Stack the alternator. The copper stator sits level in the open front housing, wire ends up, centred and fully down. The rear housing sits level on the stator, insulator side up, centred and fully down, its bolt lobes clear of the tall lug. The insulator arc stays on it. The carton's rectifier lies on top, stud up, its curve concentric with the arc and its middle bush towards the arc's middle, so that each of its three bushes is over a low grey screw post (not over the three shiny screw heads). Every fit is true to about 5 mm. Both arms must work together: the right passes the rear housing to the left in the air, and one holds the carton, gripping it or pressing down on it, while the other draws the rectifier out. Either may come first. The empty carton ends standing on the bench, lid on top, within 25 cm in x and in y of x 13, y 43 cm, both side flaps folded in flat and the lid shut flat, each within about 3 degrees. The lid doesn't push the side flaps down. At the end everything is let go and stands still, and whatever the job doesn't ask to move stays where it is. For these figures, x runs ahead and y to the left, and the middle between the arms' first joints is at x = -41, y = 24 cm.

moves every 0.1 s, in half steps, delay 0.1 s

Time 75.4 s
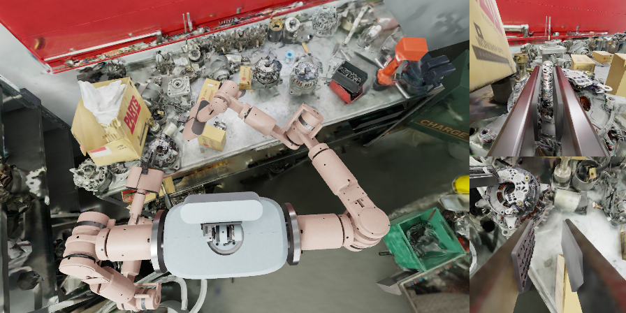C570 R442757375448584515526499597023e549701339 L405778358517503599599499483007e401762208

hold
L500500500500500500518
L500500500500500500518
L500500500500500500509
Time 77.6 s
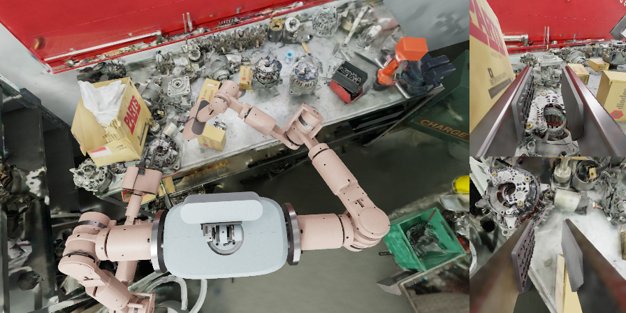C570 R442757375448584515526499597023e549701339 L407764354517502599599499483024e397758202

hold
hold
hold
hold
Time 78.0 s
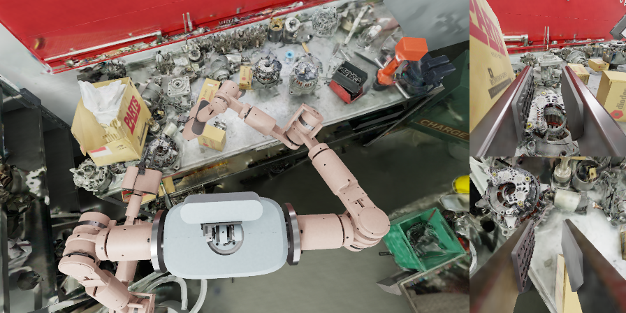C570 R442757375448584515526499597023e549701339 L407764354517502599599499483024e397758202

hold
hold
hold
hold
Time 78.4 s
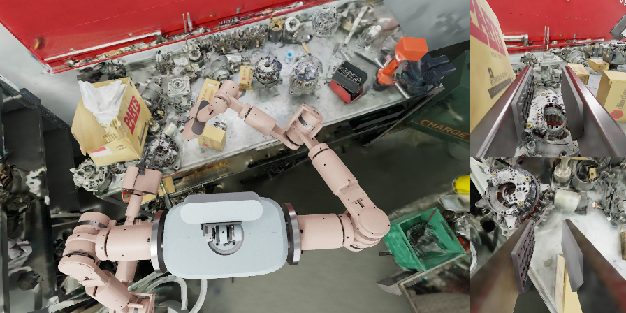C570 R442757375448584515526499597023e549701339 L407764354517502599599499483024e397758202

done
